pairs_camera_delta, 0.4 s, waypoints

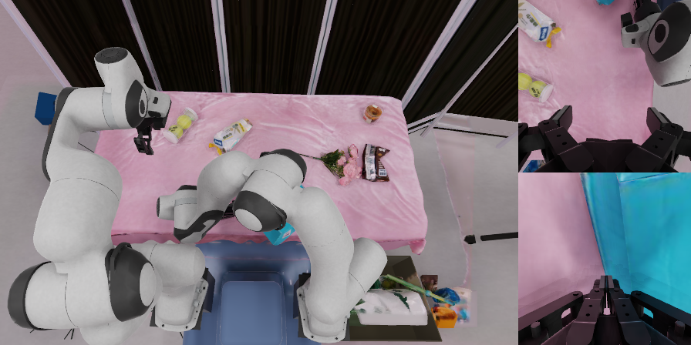R -63 150 1235, 83 11 55, 52 -50 -69, 1. L -325 -100 981, -1 48 88, -8 87 -48, 85. Camera 1199, 1 -46 -89

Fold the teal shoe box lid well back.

R: position x=-8 y=-19 z=-18 rotation rx=+2.6 ry=+4.4 rz=-3.2 grip=-1 | L: position x=+0 y=+0 z=+0
